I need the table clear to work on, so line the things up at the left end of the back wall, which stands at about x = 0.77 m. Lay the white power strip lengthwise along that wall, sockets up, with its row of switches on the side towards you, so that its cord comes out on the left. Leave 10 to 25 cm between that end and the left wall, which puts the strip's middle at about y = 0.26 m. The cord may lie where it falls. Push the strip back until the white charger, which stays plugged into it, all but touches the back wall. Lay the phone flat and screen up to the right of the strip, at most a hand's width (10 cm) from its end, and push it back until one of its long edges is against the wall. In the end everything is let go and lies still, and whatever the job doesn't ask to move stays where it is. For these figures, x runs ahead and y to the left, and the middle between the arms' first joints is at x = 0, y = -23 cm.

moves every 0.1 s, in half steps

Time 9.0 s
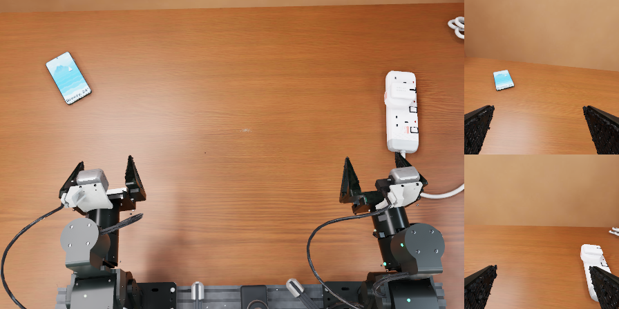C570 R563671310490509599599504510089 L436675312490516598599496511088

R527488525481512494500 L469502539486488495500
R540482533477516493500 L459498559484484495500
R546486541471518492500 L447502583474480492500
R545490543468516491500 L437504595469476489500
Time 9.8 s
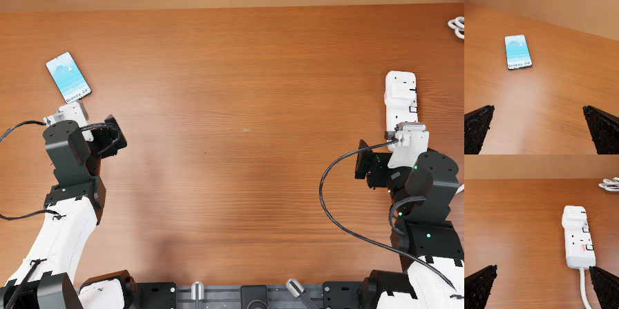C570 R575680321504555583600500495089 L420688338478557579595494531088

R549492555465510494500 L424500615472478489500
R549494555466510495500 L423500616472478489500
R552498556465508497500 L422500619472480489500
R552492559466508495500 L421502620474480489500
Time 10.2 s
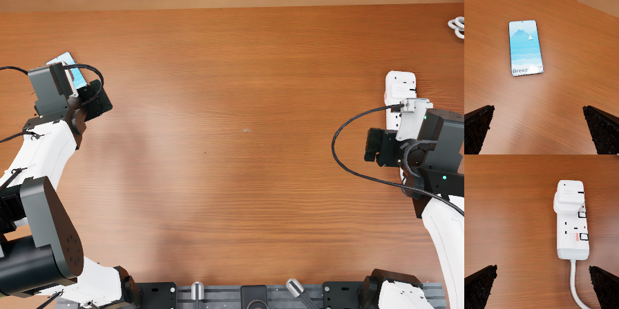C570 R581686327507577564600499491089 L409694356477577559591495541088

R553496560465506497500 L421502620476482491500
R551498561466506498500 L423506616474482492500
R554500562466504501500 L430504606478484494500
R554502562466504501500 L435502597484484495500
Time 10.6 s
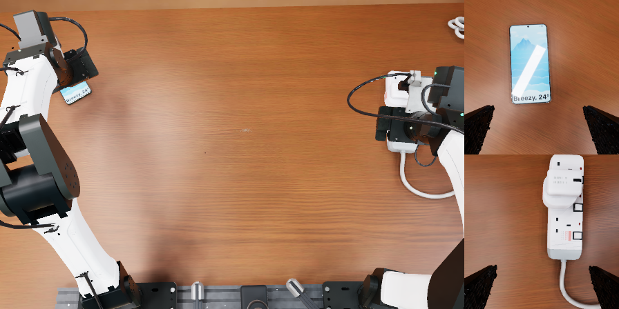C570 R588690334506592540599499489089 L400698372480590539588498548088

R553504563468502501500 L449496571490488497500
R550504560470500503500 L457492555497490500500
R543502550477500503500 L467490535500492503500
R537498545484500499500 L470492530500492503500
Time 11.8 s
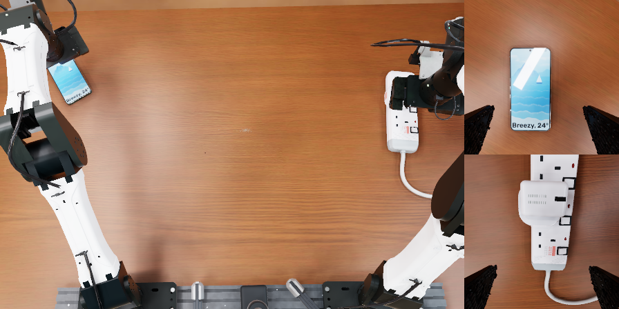C570 R597693345501599514599501489089 L394699383481593531585500552088

R506498505 L487500502
R504498502 L490500503
L495498504
L498496504
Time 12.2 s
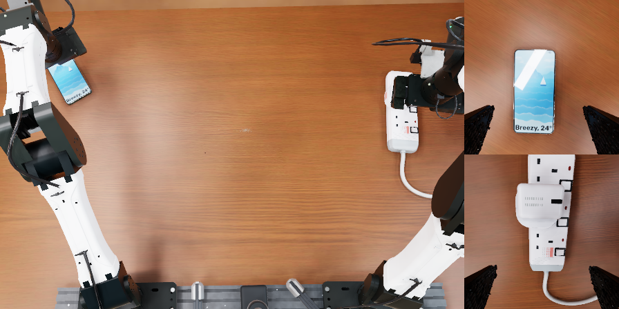C570 R598693346502599514599500488089 L392700383480593531585501553088

L500496503
hold
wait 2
R509514498 L491510502
R520526497 L481520502
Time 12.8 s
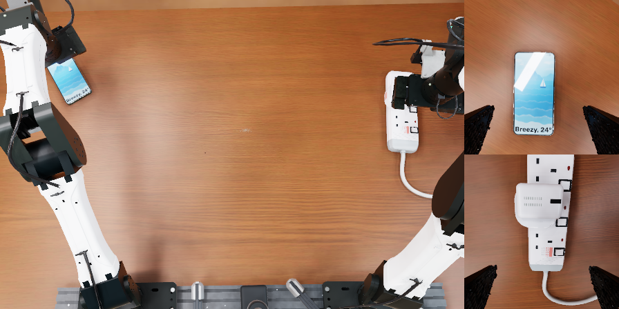C570 R599693346502599515599499488089 L391699384479592532584500554088

R518552497 L483540500
R507576490 L486554498
R494590482492498503500 L498566491496504498500
R490586480491498504500 L508574484490506497500
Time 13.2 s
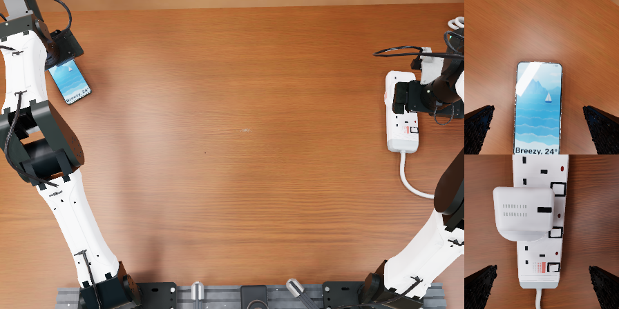C570 R602702347503599517599499488089 L388706386477591535583500555088

R490568483492500503500 L513564480489506496500
R491556484495500504500 L509546486492506496500
R491550484 L509542486493504498500
R491546484 L509542486493504498500
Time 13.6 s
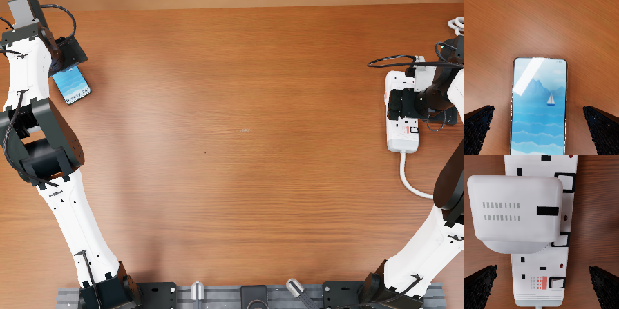C570 R602709347503599517599499488089 L388711385477591535584500555088

R490542483494500502500 L511542482490504497500
R491536484494500502500 L511534484492504496500
R491534484 L509534486492504496500
R491536484 L509538486492504496500
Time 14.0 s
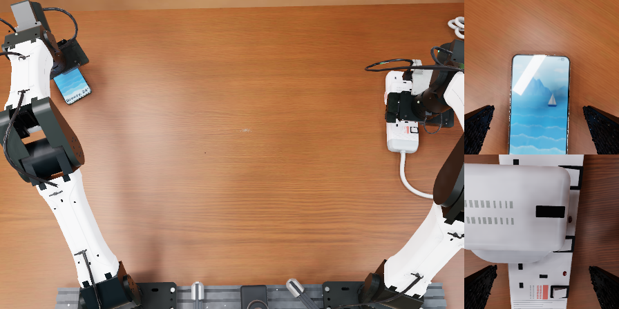C570 R602712347503599516599499488089 L388713385477591535584500555088

R491538484 L511540484492504496500
R490534483495500504500 L511540484492504496500
R490528483 L511534484492504496500
R491522484 L511528484492504496500
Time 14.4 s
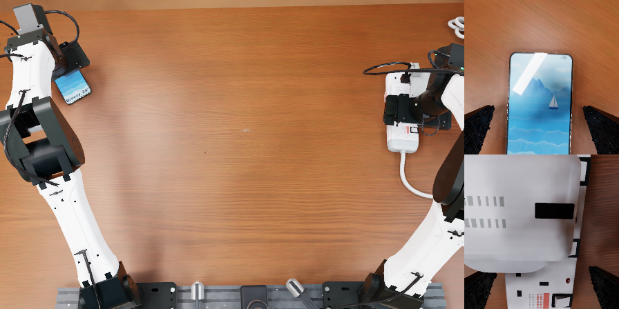C570 R601714346503599516599499488089 L388715385478591534584500555088

R491520484 L511526484493504498500
R491520484 L511524484493504498500
R493516488 L509516488493504498500
R495508494 L505502496
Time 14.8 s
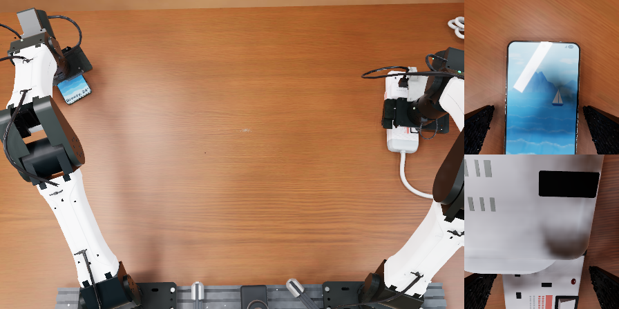C570 R601716345502599514599499488089 L388718383478592532584501555088

R497502500 L504500499
R497500500 L504498499
hold
hold
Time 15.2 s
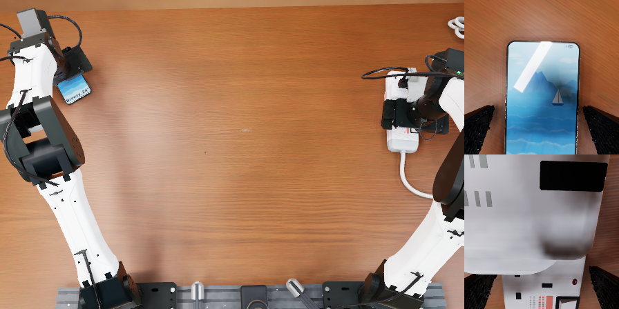C570 R601717344502599514599499488089 L388718383478592532584501554088

hold
hold
R498500501500500500460 L501498502502500499460
R500500500500500500460 L501498502502500499460
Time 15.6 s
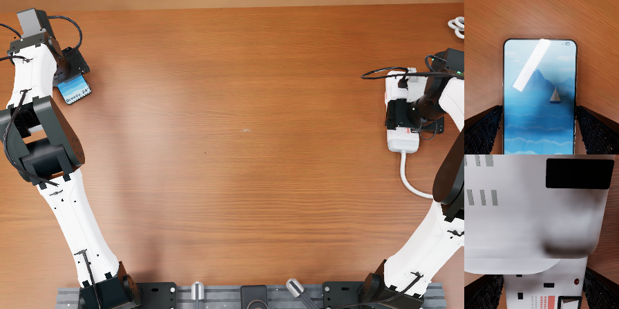C570 R601717344502599514599500488069 L389718383480593532585500553071

R500500500500500500460 L498500501501500502460
R500500500500500500460 L498498501501500502460
R500500500500500500460 L500498500500500500460
R500486500 L504474499500504500490
R500472500 L510450497500510500490
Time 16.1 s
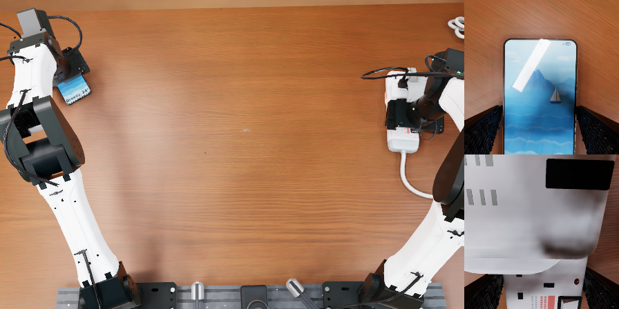C570 R601717344502599514599500488069 L389718383480593531585501552071

R486458501500504500490 L524444499503526500490
R474442502502508499490 L536442501507540502490
R451444505503516498490 L548446501508550501490
R432446509508520497490 L554446502510554500490
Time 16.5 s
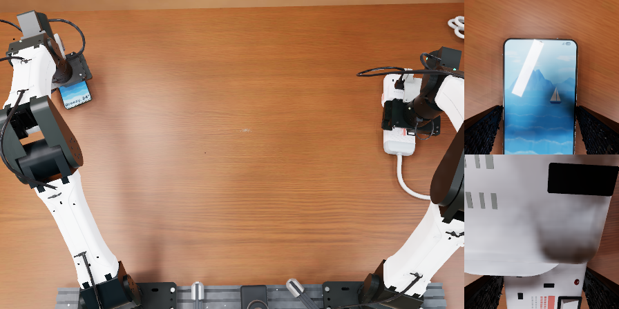C570 R596716342502600509599500484069 L393717379486594530593502538071

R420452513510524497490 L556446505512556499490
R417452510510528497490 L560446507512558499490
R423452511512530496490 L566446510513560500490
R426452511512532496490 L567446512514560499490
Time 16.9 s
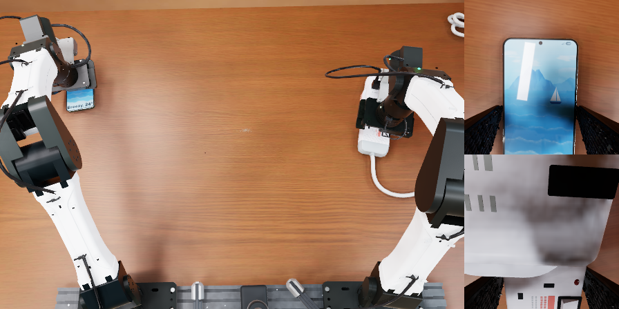C570 R582715342503600507597499475069 L400717377496595531599500512071

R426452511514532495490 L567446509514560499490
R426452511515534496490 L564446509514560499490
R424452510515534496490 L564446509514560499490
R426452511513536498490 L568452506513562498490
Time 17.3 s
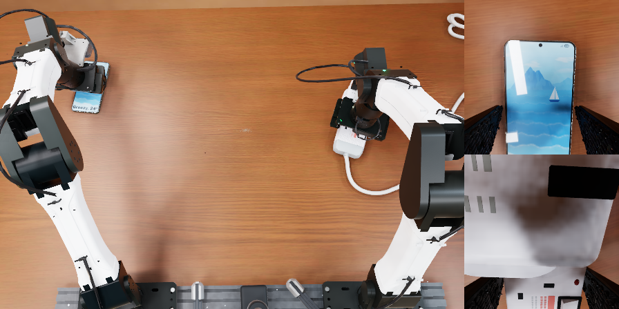C570 R570716341505600507594497466069 L406716376504594533599500488071

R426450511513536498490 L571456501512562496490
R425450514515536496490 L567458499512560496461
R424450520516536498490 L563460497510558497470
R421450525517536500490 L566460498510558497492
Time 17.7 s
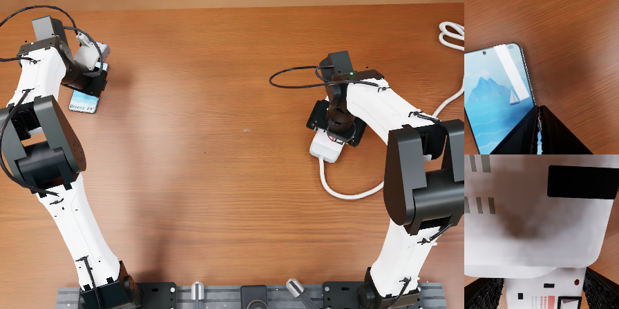C570 R555715338508600504588495453069 L415716374516594528591497458000

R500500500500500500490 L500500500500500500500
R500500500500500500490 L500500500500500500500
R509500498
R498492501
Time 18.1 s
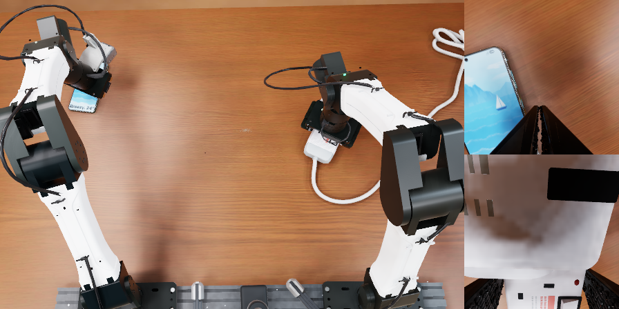C570 R554715338507600504588495452069 L417716373518595527589497454000

R498492501
R498492501
R492468503 L498484501
R486444505503504498490 L498468501
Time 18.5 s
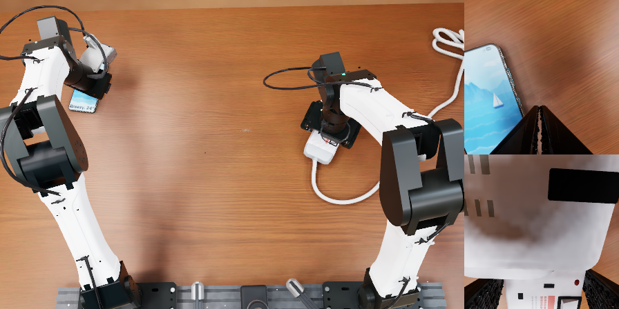C570 R554715337509600502588493452069 L417716372518595525589495454000

R458442511507514500490 L496450505503498500514
R429446526516522501490 L492434516507498502506
R421452535518526501490 L492430519510498503500
R417462533518532501490 L483432523511490504515
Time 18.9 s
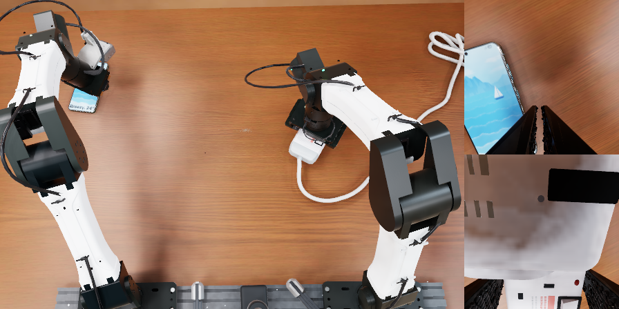C570 R543710336509600502584493447069 L417712371519596523589493454009

R419476529514536499490 L476438521506484505520
R422484526513538498490 L468440521505480506509
R418484527515538496490 L461448522505476506526
R416480528516538498490 L459468519502472506526
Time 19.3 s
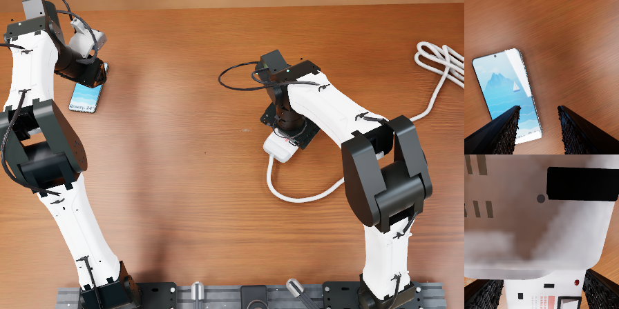C570 R529711337512599502576492435069 L414703373515596525592496460042

R420478530516538498490 L460484513498470504512
R417478530517538500490 L461494512495470504525
R422478529518538497490 L463496511495472504525
R426478528516534498490 L464494512496474505511
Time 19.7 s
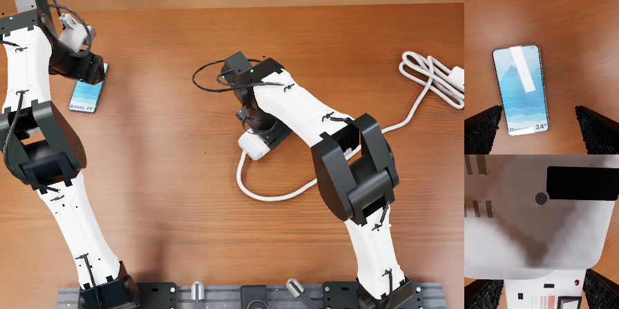C570 R516711338514599502564492424069 L410702374510597523596496472072

R445478527516528498490 L470492510499478506500
R459488526516524501490 L471492512501480504516
R471494525514520499490 L474492509500480503516
R474498522513516498490 L474494509500482503508
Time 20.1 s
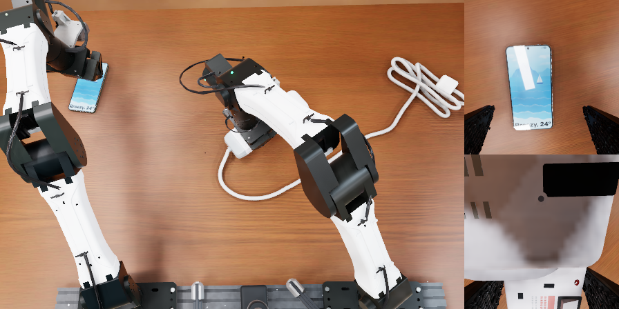C570 R509713339515599503556494417069 L407701375507597523598498479088

R476498521512512499490 L476496508500482503500
R482490519512508499490 L480498507500486503500
R487488520510506500490 L485498506501490502500
R491490522511504502490 L488500507501492502500
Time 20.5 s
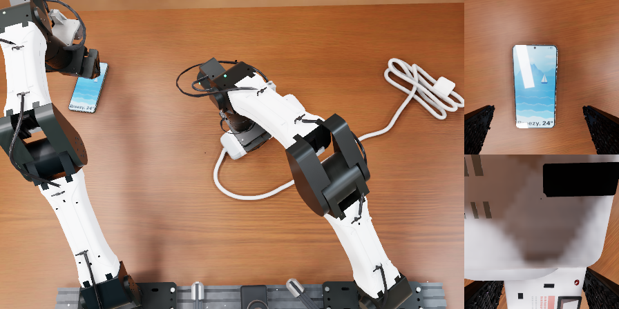C570 R507716339516599502553493415069 L405700375506597522599498483088

R493494520510502500490 L489500506501494502500
R496498518510500500490 L489500506501494502500
R496502518510500500490 L488500504501494502500
R496502515509500498490 L492500503
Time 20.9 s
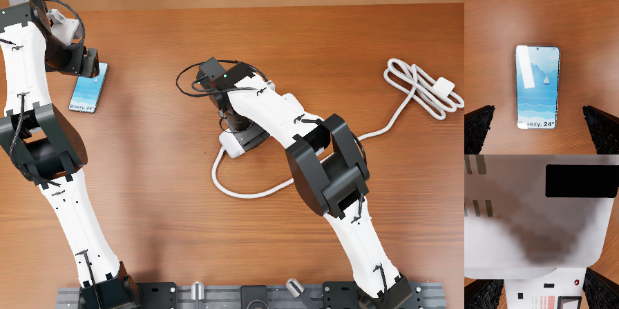C570 R506716340515599504552496415069 L405700376505597522599499485088

R502500509506500495490 L494500502
R503500508505500496490
R503500508505500496490
R503500508505500496490
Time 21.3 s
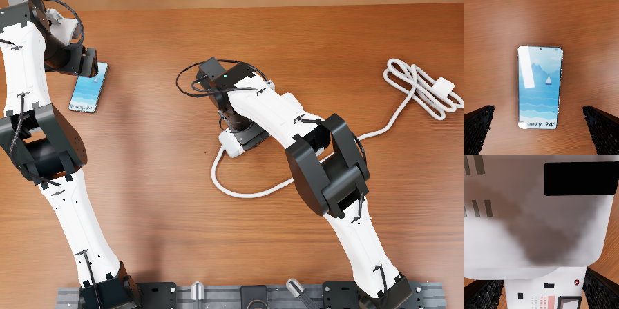C570 R506716340515599505552496415069 L404700376504597523599499486088

R503500508505500496490
R505500506505500496490
R505500506505500496490
R504500505505500496490
R504500505
R504500505
R504500505
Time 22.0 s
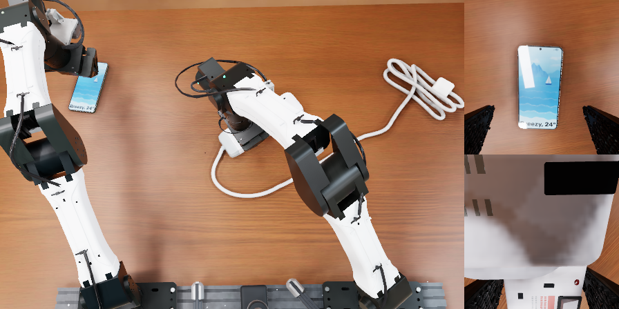C570 R506716340515599505553496415069 L404700376504597523599499486088

R504500505
R504500505 L499514498
R504500505 L498526497500504500500
R504500505 L502546489
R505500504 L504552485
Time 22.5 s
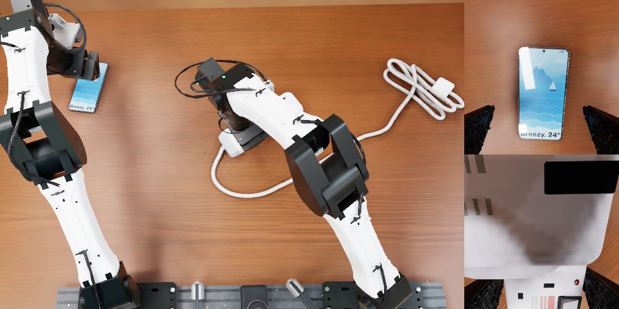C570 R506716341516599506553497415069 L403707377504597523599499486088

R505500504 L505530486
R504500502 L504518489
R506500501 L502514493
R506500501 L506518491
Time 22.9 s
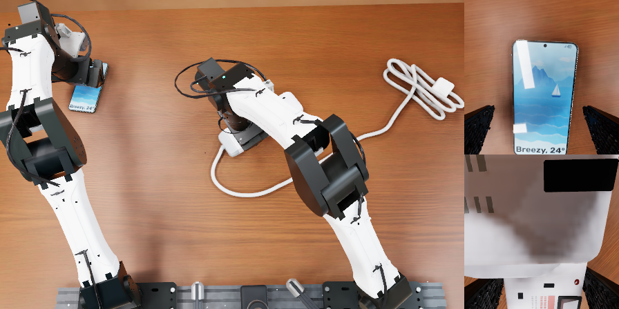C570 R506716341516599506553497415069 L403714376504597522599499486088

R506500501 L504506489
R504500499 L504500492
R504500499 L504500495
R504500499 L504506492
